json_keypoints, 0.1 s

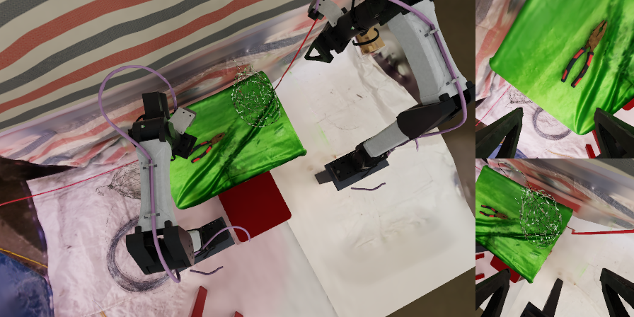R 339 -243 728, 28 38 -88, 49 -85 -20, 89. L 305 218 594, 14 -8 -99, -79 -62 -6, 70. Camera 51 138 1387, 15 -8 -99, -44 -90 0
{"right": {"points": [304.9, -287.7, 834.3, 312.1, -196.5, 739.5, 365.5, -288.6, 717.3]}, "left": {"points": [287.8, 227.4, 712.3, 269.4, 190.0, 591.0, 340.3, 245.6, 596.7]}}

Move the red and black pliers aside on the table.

{"right": {"points": [279.3, -310.3, 843.4, 305.3, -227.5, 744.2, 343.3, -328.8, 729.6]}, "left": {"points": [290.7, 205.7, 688.8, 261.8, 177.3, 567.2, 339.9, 221.4, 571.5]}}
